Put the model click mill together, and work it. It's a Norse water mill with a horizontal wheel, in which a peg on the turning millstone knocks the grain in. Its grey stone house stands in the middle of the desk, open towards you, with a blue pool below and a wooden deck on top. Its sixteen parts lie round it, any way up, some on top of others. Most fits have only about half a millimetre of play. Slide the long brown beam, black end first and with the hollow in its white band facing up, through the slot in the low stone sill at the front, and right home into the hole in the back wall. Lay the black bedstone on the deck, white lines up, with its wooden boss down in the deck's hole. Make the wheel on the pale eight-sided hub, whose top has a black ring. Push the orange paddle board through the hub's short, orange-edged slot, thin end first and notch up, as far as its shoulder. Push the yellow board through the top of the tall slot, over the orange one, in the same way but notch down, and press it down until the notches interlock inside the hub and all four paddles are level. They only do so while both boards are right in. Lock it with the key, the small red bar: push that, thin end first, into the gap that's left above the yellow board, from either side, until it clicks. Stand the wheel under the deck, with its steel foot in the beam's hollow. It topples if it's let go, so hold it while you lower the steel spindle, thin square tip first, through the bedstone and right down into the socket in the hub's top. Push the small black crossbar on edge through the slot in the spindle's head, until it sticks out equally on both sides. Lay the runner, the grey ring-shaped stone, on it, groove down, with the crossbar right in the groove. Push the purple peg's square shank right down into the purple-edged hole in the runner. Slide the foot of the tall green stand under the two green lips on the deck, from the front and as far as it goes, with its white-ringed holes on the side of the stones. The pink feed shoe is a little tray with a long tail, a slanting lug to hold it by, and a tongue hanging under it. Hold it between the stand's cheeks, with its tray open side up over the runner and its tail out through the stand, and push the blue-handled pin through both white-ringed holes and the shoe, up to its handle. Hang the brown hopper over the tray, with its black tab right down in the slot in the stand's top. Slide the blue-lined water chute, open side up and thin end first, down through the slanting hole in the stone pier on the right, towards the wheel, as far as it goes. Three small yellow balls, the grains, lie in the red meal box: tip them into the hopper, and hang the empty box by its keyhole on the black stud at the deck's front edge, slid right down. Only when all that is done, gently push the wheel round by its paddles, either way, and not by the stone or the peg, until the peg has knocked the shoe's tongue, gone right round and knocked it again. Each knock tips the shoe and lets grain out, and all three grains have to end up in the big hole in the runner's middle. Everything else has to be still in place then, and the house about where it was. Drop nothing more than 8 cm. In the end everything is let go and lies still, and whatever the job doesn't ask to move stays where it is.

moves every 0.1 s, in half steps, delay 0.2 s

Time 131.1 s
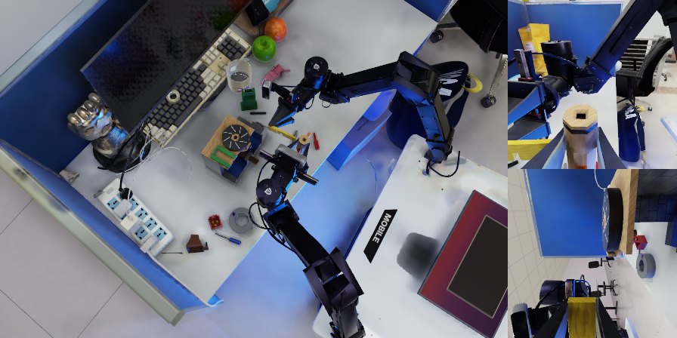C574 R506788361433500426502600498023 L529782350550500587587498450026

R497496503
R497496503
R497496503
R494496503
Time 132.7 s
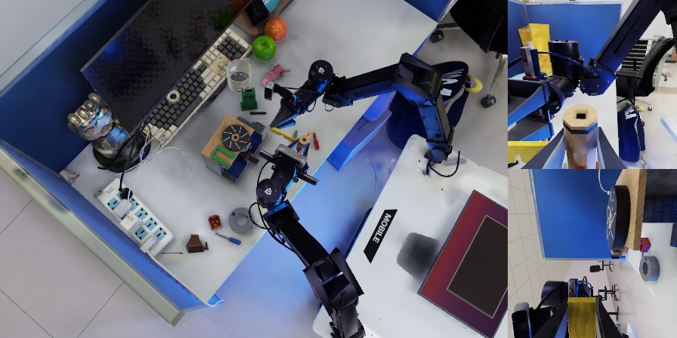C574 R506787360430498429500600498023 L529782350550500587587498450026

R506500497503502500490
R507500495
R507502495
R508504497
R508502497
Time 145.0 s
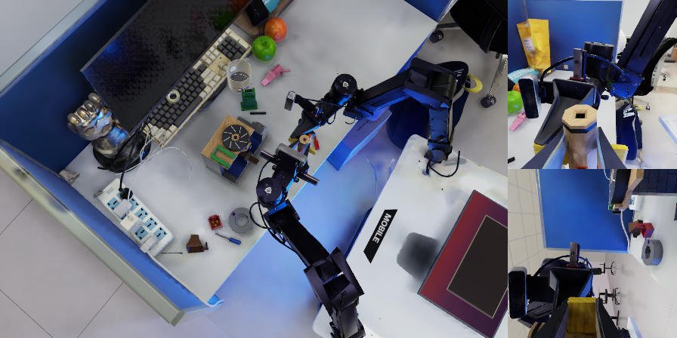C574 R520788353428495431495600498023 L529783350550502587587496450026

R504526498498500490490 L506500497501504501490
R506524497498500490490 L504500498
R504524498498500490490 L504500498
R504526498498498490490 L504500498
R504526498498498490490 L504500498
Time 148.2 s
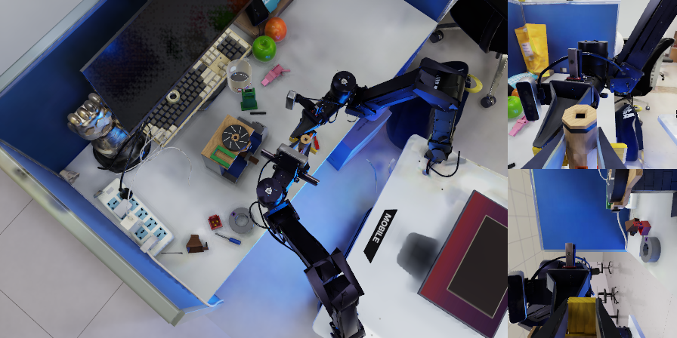C574 R520787353428499431500600499023 L530781350551500586586498449026

L499506501
L500504500
L500504500
L499504501
L499504501
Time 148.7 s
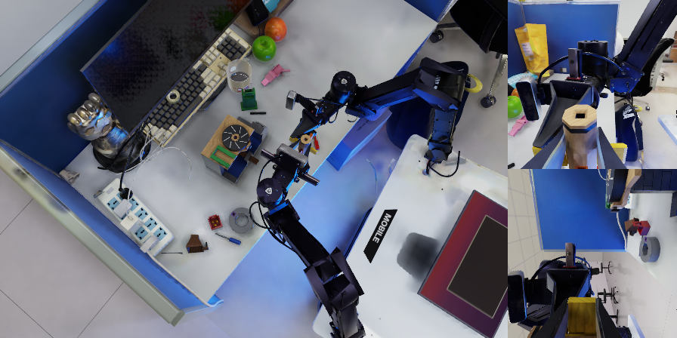C574 R520787353428499431500600499023 L530782350551500586586498449026

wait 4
R514502491501496501490
R525504485500494500490
R529504480499492501490 L496502499
R524504479499490501490 L490500499
R523502478500490500490 L486498501
R519502479499490499490 L483498501500494503490
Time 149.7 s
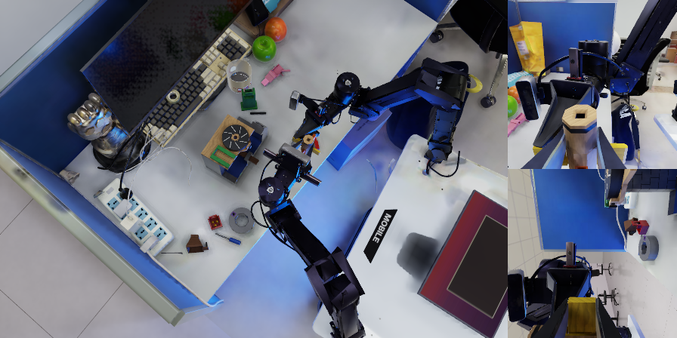C574 R523788353427499432500600498023 L532782350553501585585497447026

R516502479499490499490 L480498501500492503490
R509500481500488500490 L479498502501492501490
R502498486501488501490 L477496501503492503490
R499498489501488501490 L479496502503492503490
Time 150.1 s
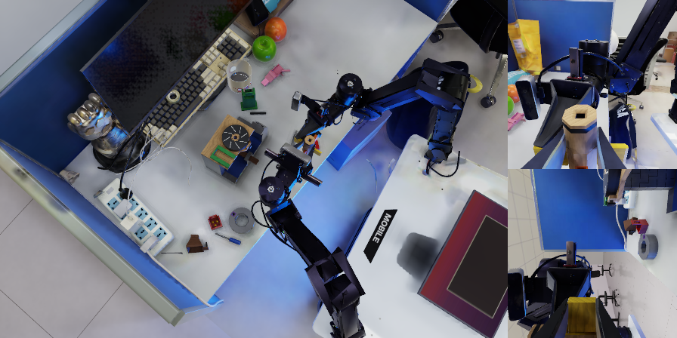C574 R524788353426499433500600498023 L532783349554501584584496446026

R498500493501488501490 L482498502501492501490
R496500496501490501490 L485498502501494501490
R500502494501492501490 L487500502
R503502494501494501490 L490500499
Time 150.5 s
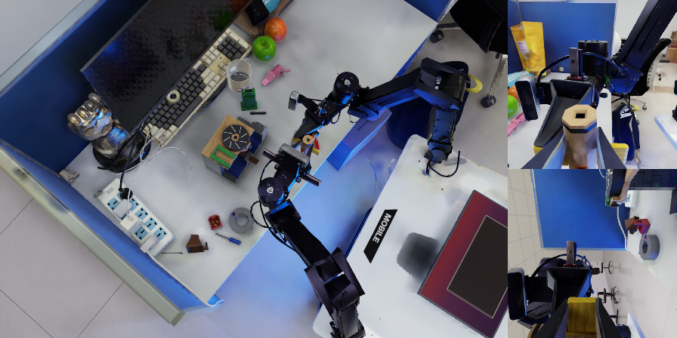C574 R522788353428499431500600499023 L531782350552501585585497448026

R505502494 L493500499
R505502494 L493500499
R505502494 L493500499
R505502494 L493500499
R505502494 L493500499
R505502494 L493500499
R505502494 L493500499
R505502494 L493500499
R505502494 L493500499
R505502494 L493500499
R505502494 L493500499
R505502494 L493500499
R494506497503494497490 L493494499503498503490
R485510502504494496490 L492488500
R491516498503496494490 L496486499504500504490
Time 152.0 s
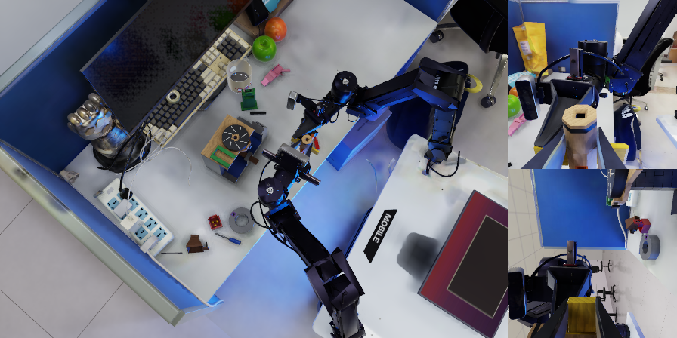C574 R521788353429499430499600500023 L530782350551501586586497449026

R503522494500498494490 L503486497504504504490
R503526497 L506482497506504505490
R499528499 L506476497509504505490
R500530497498498493490 L506472497510504507490
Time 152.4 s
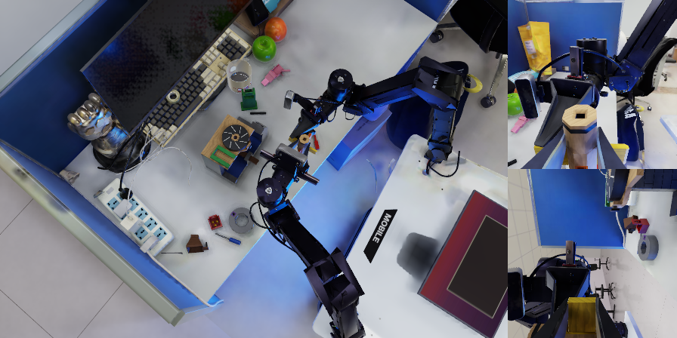C574 R520788353430500428500600501023 L529782350549501587587497451026

R503534497500500492490 L506466497513506506490
R506548497498500485490 L507444495520506510490
R507560495498500479490 L508420494529506516490
R510570495496500475490 L510400492536506522490
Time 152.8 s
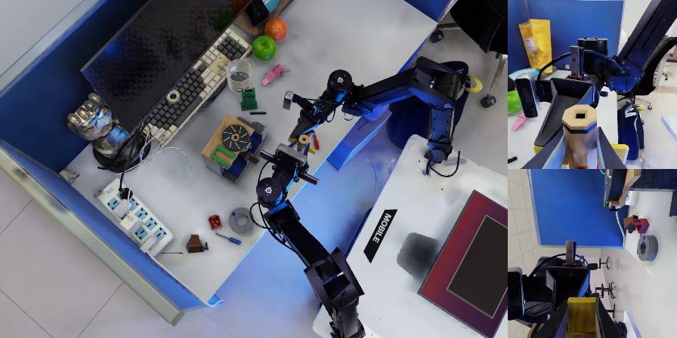C574 R520789353431500428499600501023 L529783350549502587587496451026

R511580494494500471490 L514380491544506526490
R511578494494500473490 L514382491544506526490
R511574494494500473490 L514386491544506526490
R510556495496500480490 L512408492535508521490
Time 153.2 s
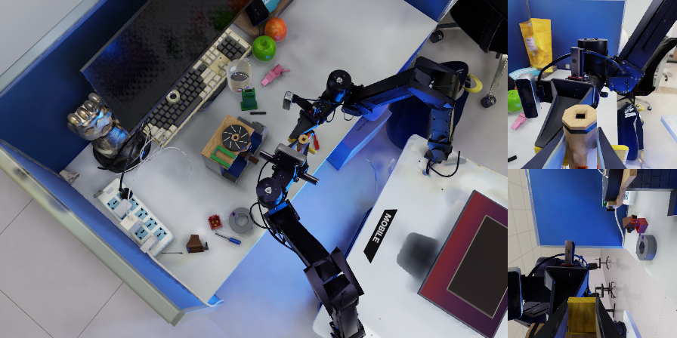C574 R520789353431500428500600501023 L528783350548502587587495452026

R507544495496500483490 L511426494528508517490
R506536497498500487490 L511440494523508516490
R506534497498500487490 L510442495522508515490
R504528496498500490490 L510450495519508512490
R504524496498500490490 L508460494516506509490
R503520497500500492490 L508466494515506508490
R503520497498500493490 L507470495512506508490
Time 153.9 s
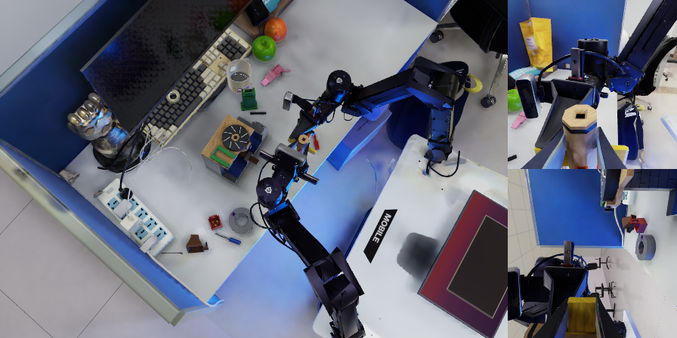C574 R520790353431500428500600500023 L529784350548502587587495452026

R503516497 L507474495510506507490
R503512497498500496490 L507482495509506505490
R501510499 L507486495507506504490
R500508497500500497490 L504490496504506504490
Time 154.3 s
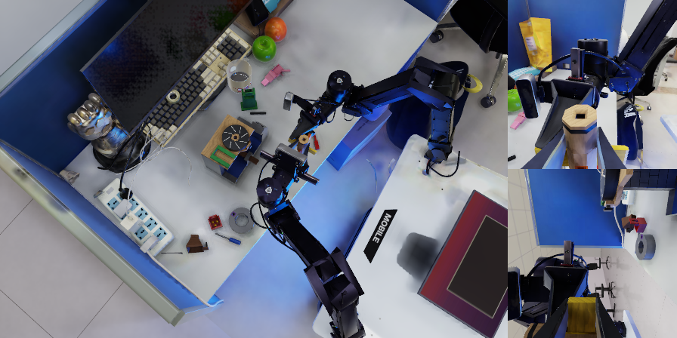C574 R520790353431500428500600500023 L529784350549502587587495451026

R500508497 L506490497504506504490
R500508497 L506490497504506504490
R500508497 L505488494506506503490
R500508497 L505488494506506503490
R500508497 L506488497506506503490
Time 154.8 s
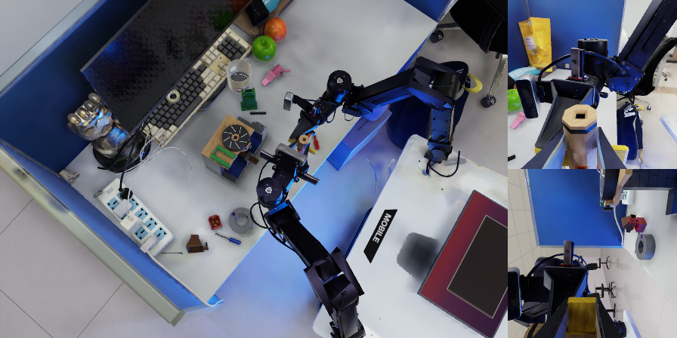C574 R520790353431501428501600500023 L529784350549502587587495451026

R500508497 L506488497506506503490
R500508497 L505488494504506504490
R500506497 L505488494504506504490
R500506497 L507488495504506504490
R500506497 L507488495504506504490
R500506497 L505488494504506504490
R500506497 L505490494506506503490
R501506499 L506490497504504501490
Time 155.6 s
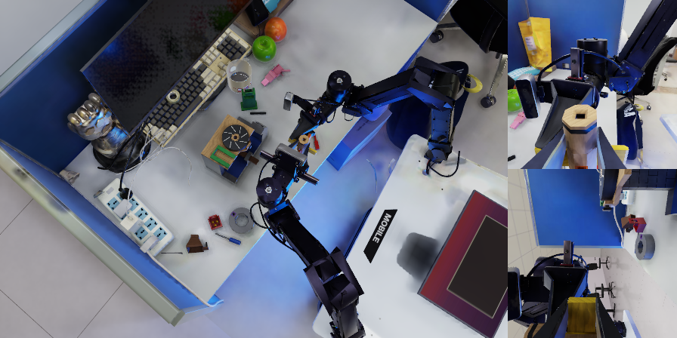C574 R520790353431501428501600500023 L529784350549503587587495451026

R501506499 L507488498
R501506499 L506490500
R500506500 L504490498
R500506500 L504492498
R501508501 L506494500
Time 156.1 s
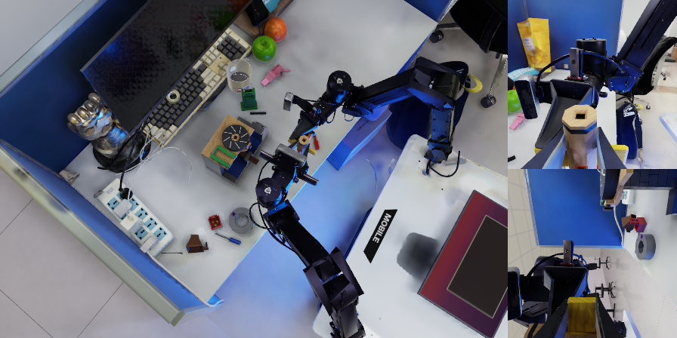C574 R520790353431501428500600501023 L529784350550502587587496450026

R501508501 L506494500
R501510501 L504496501
R501510501 L504496501
R501510501 L503496500
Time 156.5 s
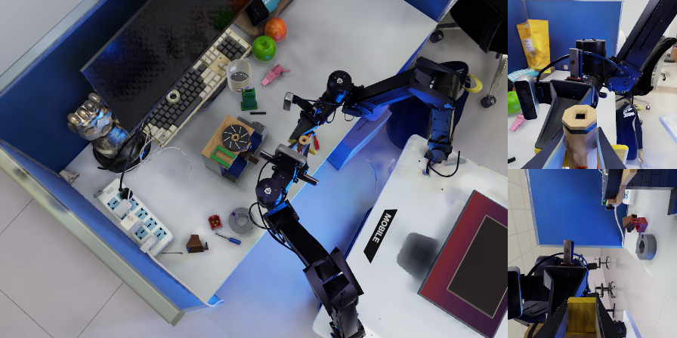C574 R520789353431500428500600501023 L529783350550502587586496450026

R501510501
R501510501
R501504501499502499490
R503496500499504499490
R503490500499506499490
R501486501496508499490
R497494500496506499490 L494508503
R496498502 L494512503
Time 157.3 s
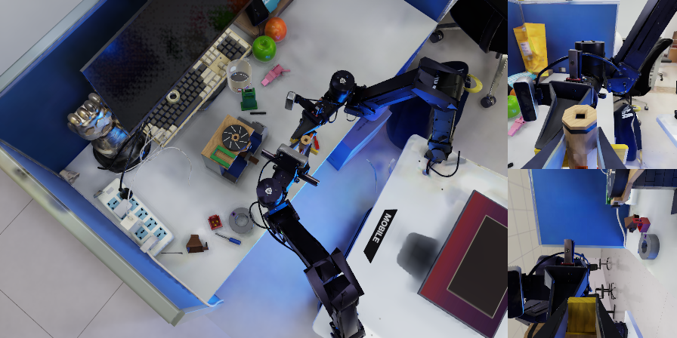C574 R521788352430500429499600500023 L530781349552500585585498448026

R494498500 L492512503496496499490
R494498500 L492514503496496499490
R494500500 L492514503496494499490
R494500500 L492514503496494499490
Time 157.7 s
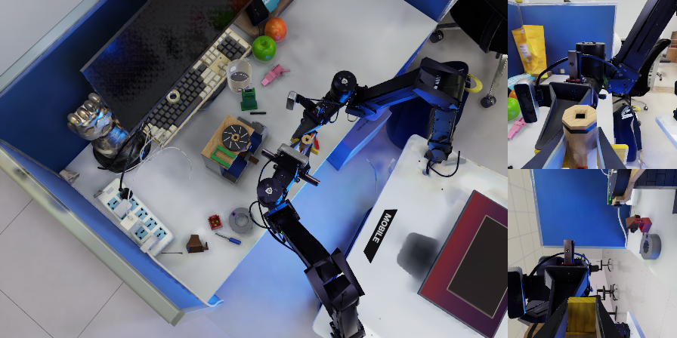C574 R521787352429499429499600499023 L530781349553500585585498447026

R493500502 L492514503496494499490
R494500500 L492514503496494499490
R494500500 L492514503496494499490
R493500502 L492514503496494499490
R494500500 L492514503496494499490
R494500500 L492514503496494499490
R494500500 L492514503496494499490
R505508494497502497490 L492514503496494499490
R515514489496498496490 L492514503496494499490
R519516488494496495490 L490514505496494499490
R518512486496496496490 L485512505497492500490
R516510485497496494490 L482510505499490501490
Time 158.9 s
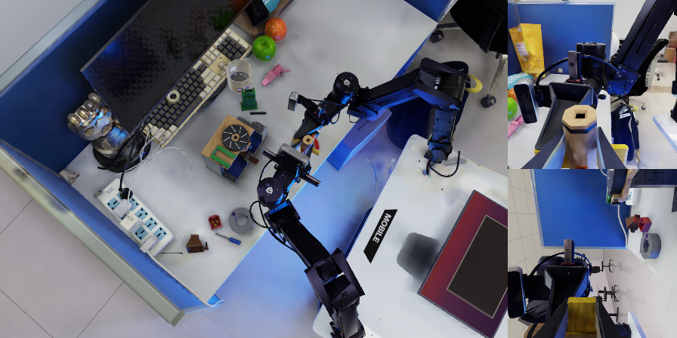C574 R522788352429498430500600498023 L531781349554500584584497446026

R513508485498496496490 L479508505499490501490
R512508487498494496490 L478508507499488501490
R504508490500492497490 L475508507499486501490
R498506493500492497490 L475508507499486501490
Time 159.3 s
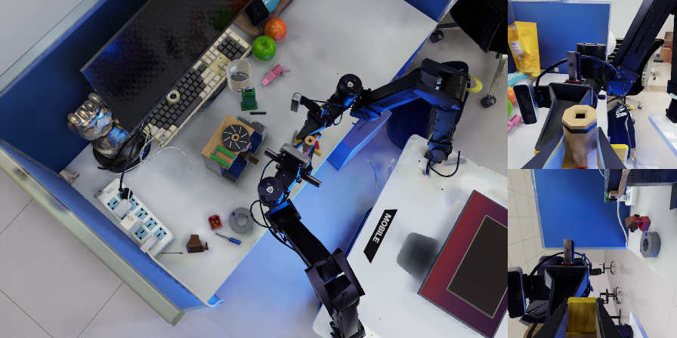C574 R524788352427498431500600497023 L533782349556501583583496444026

R496506496500492500490 L476508508499486501490
R494506500500494500490 L479510508499488501490
R493506502501494499490 L482510508499490501490
R496506502 L485510505497492500490
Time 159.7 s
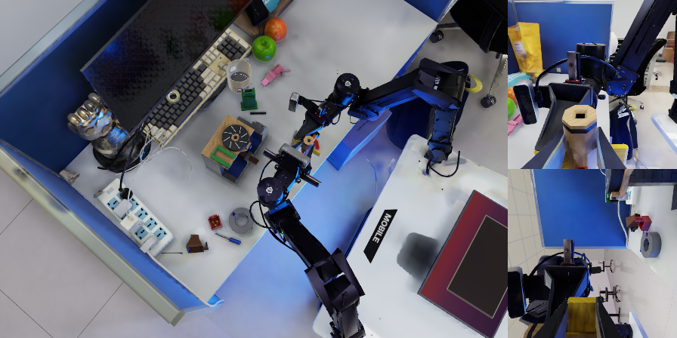C574 R522788352429498430500600497023 L531781349554501584584497446026

R499508501 L487510505497492500490
R501508501 L490510505499494499490
R503508500 L490510505499494499490
R503508500 L492508503
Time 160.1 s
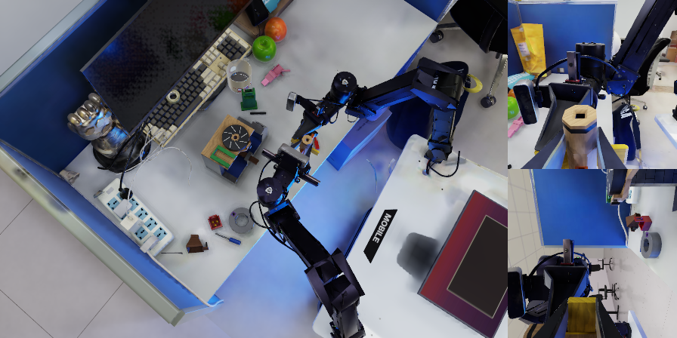C574 R522788352430498429500600498023 L531781349553501585585498447026

R503508500 L492508503
R503508500 L492508503499494499490
R503508500 L492508503499494499490
R503506500 L490508502497494500490
R503506500 L490508502497494500490
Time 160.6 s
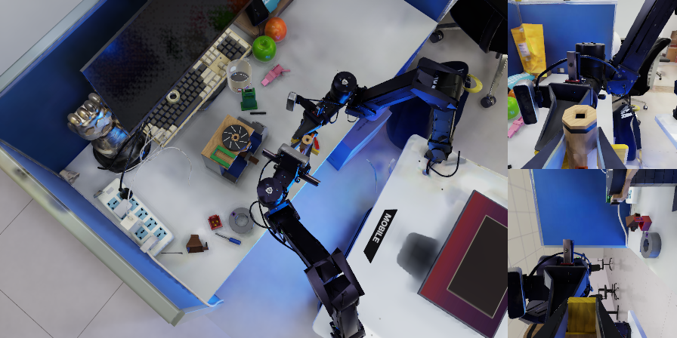C574 R522788352430498429500600498023 L531781349553500585585498447026

R503508500 L490508505497494497490
R503506500 L489508503497494497490
R503506500 L490508502497494497490
R503506500 L492508503
R494512503500496497490 L492502503500494500490
R485516508 L492496503
R492520503 L493494502501498501490
R501524499 L500490500503500503490
R500526500 L501486499506502503490
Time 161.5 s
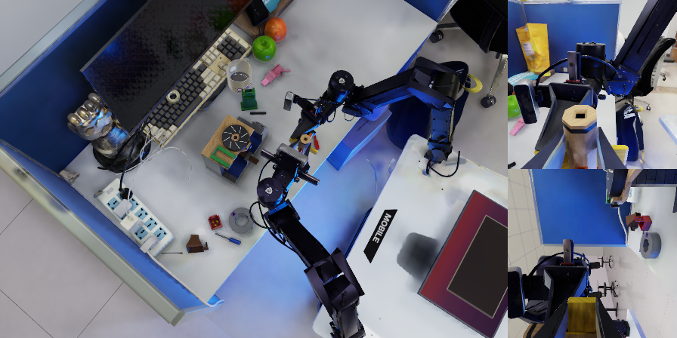C574 R520788353432498427499600498023 L529782350550501586586498450026

R496528504500500494490 L501482499506502503490
R497532503500500492490 L501476499509502502490
R503536500498500490490 L504472498510504504490
R506550500498502485490 L507450495517504508490
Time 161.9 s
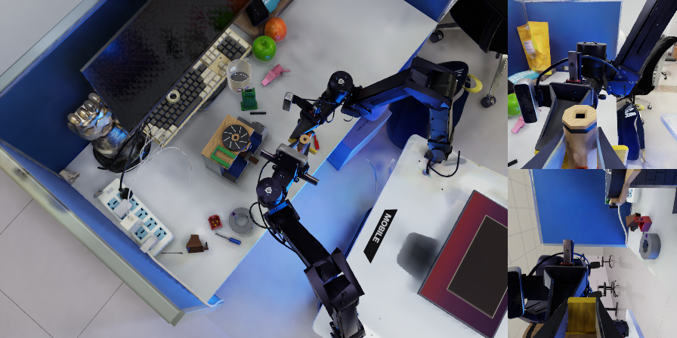C574 R520789353432498427498600498023 L529782350550502587587498450026

R507560501496502480490 L510426495526504513490
R508570500496502475490 L510404492534506520490
R510582501496502472490 L511384491541506524490
R510580501496502472490 L511386491541506524490
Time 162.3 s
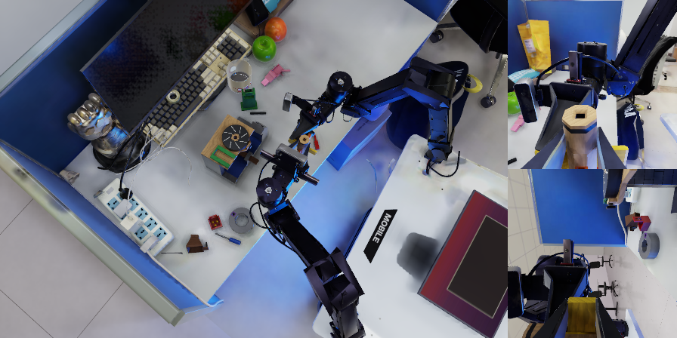C574 R520790353432498427499600498023 L529783350550502587587497451026

R510566501495502476490 L511396491539506522490
R506550503496502480490 L510420492531504520490
R503538503496502486490 L507438495526504516490
R501530501496502486490 L506452497520504513490
